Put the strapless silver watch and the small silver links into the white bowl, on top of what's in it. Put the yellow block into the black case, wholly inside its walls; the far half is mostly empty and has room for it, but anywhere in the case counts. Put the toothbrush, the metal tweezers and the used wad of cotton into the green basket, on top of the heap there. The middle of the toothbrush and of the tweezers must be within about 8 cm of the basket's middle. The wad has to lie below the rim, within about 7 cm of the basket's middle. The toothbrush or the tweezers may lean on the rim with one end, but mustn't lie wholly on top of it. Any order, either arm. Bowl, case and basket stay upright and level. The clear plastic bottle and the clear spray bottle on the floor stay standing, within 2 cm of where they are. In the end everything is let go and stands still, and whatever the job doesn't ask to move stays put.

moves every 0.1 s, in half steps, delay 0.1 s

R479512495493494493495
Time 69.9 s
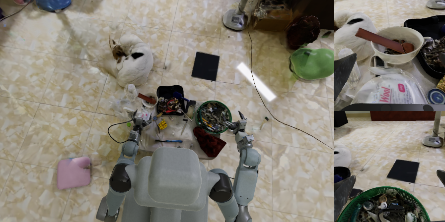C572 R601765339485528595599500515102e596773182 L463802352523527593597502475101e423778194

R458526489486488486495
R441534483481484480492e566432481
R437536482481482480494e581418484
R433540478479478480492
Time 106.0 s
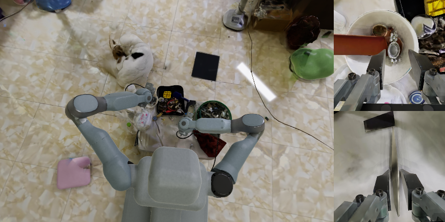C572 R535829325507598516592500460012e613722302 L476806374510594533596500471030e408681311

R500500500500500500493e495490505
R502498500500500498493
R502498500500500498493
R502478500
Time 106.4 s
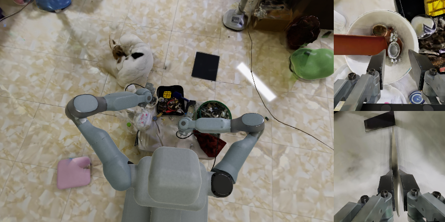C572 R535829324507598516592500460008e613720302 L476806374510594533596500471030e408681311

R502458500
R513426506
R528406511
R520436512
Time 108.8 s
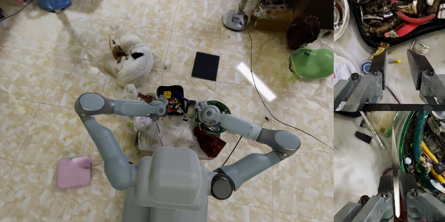C572 R557804332494599513596502529008e633699276 L499806349512596527594497466026e413686317

R567496516501464496493e429328499 L549502441494504499500
R575496519501464496493e448384489 L549502443496504499500e517542522
R569498515501466496493 L547502445496504499500e513556523
R558500515502466498493 L553504439494504497500
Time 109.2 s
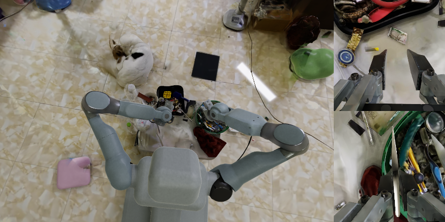C572 R566804334491599512584501555008e623672275 L508806338513596524593496464026e419690321

R548506514502466502493e495482491 L551502443496504499500
R548512516502466502493e484476500 L549502443e529548522
R548532514502470500493 L547500443496504499500e525564521
R542548513502474500493 L553502439494504497500
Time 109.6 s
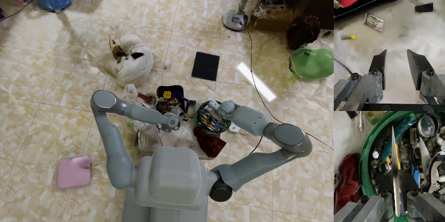C572 R575806337487599511566501575008e622669274 L517806328514597521593495463026e425697325

R525562503500486500493e476508545 L551502443496504497500
R512568500e468510552 L549502443496504499500e539558517
R508558497 L545502444496504499500e538570515
R508546497 L553502439494504497500
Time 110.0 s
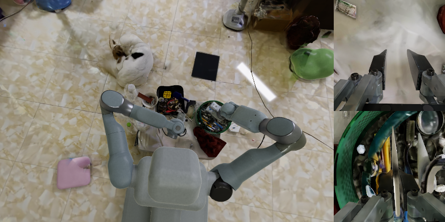C572 R579817338485598511559500581008e619671281 L526806317515597519592493461026e433706329

R502524502500500498514 L549502443496504499500
R501508504500500498510e482494516 L549504445496504499500e554550509
R499498504500500500508e479486513 L546512448e549562506
R504496501 L547520445494502497500
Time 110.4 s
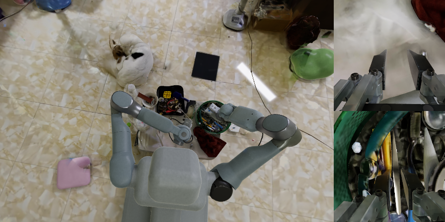C572 R579822338486598510559500580017e617673284 L535807306516597516591492459026e443715331

R504468501 L542534452494504499500
R502438502 L537542461
R501450506 L521532475e524548495
R502454504502500500538 L512528482e509548493
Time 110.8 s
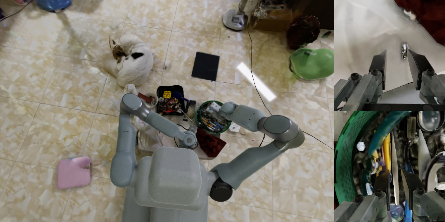C572 R579815338486599510559500581017e616668282 L543813297517598513590490457026e452723331

R501452496500500500538e479456479 L510528485496500499500
R500446502502500500527e473450479 L510528485
R504456501500500498509 L509522491
R502466502 L509518491
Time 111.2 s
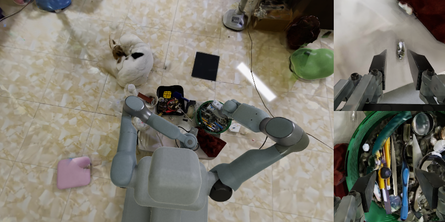C572 R579806338486598510559500581053e613661278 L545817295518598512590489457026e454730330

R502474502 L505514493
R502486500e478478499 L505516493e501524494
R502496500e474480505 L507516493e501526494
L507516489
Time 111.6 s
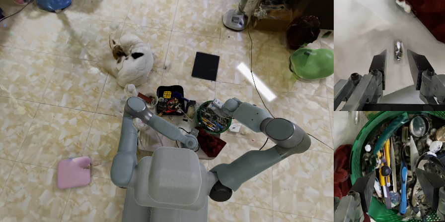C572 R579802338486598510559500580054e611658276 L546820294518598512590489457026e455732329

L507514491
L505516493498502500500
L507516493
Re486490504 L503512496
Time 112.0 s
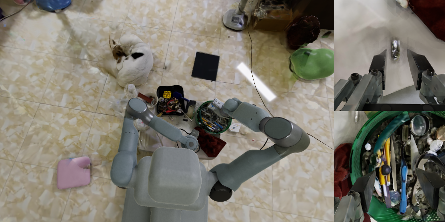C572 R579802338486599510559500580054e609657277 L547823292518598511589489457026e456735329

Re486490504 L501506496
hold
hold
hold
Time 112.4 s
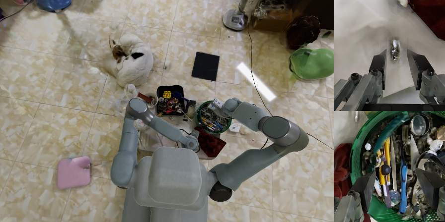C572 R579802338486599510559500580054e608656278 L547824292518598511589489456026e457736328

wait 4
L500512500
L500526498
L498528498
L498520498
L498510500500500500474e493516495
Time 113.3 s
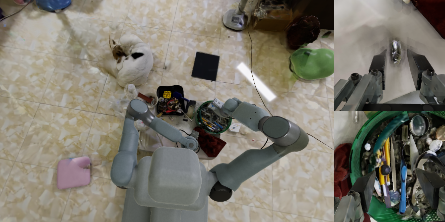C572 R579802338486599510559500580054e607656278 L547828292518598511589488456026e457737328

L498504500500500500474e494514497
L498502500500500500483
L498500500500500500489
L498498500500500500489
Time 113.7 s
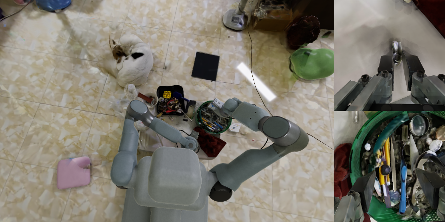C572 R580802338486599510559500580054e607656278 L548829292518598511589488456012e456739327

L498496500500500500489
L498476500
L498458500
L494426513
L483406524
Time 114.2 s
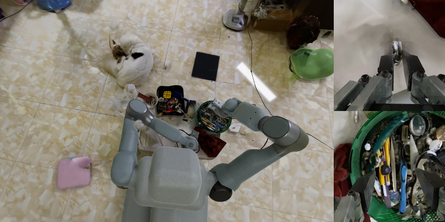C572 R580802338486599510559500580054e607656278 L547823291518598510589488456012e456737328

L491434521
L499474508
hold
hold
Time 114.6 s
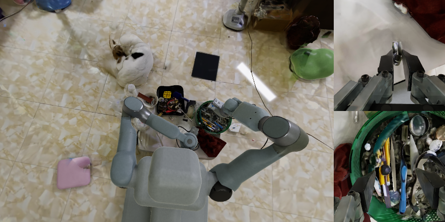C572 R580802338486599510559500580054e607656278 L545813294519598511589488456012e452731329

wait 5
L486488518
L472476534500498502490
L464470547
L462472547500498500490
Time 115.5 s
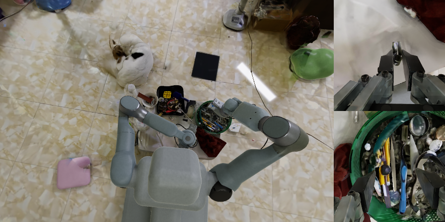C572 R580802338486599510559500580054e607656278 L541810299517598511590489457012e447729330

L458480550500496502490
L458486552e445466495
L456492552502496502490e445466493
L453496555
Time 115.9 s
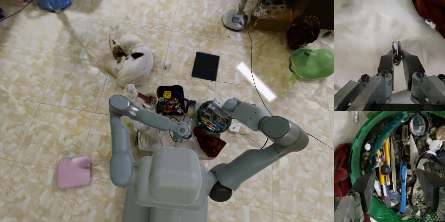C572 R580802338486599510559500580054e607656278 L532807309516598511590490459012e435724329

L454500550
L454502552500496502490
L455502554
L455502554500496502490
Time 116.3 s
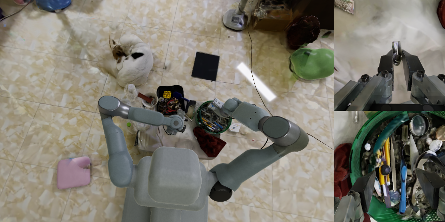C572 R580802338486599510559500580054e607656278 L523806319515598512591491460012e424720326

L453502557
L455502556502496502490
L453502557502494504490e463482483
L454502552
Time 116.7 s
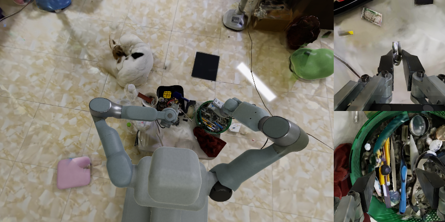C572 R580802338486599510559500580054e607656278 L514806330513598513592493462012e414718322

L453500555
L451500557500496502490
L453502557500494502490
L453502557
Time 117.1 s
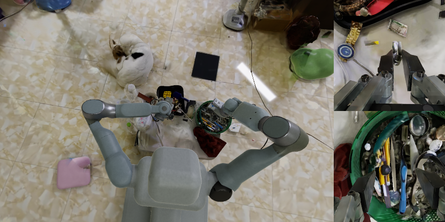C572 R580802338486599510559500580054e607656278 L504806340511598513593494463012e407715318

L453502557502496502490
L453502557502496504490e482480488
L453502555e485480490
L449500557501496504490
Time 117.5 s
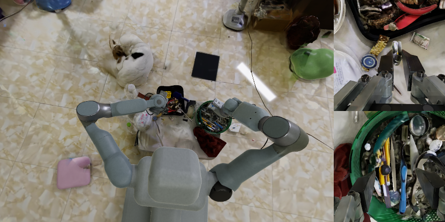C572 R580802338486599510559500580054e607656278 L495806351510598514593496464012e403714315

L449502557500494502490
L453502557502494502490
L451502557502494502490
L453502555
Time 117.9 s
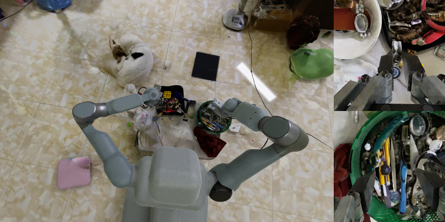C572 R580802338486599510559500580054e607656278 L486806362508598515594498467012e400711313

L451502557500496502490e500458498
L451502557500494502490e515420506
L449512557503496506490
L444524554503496506490
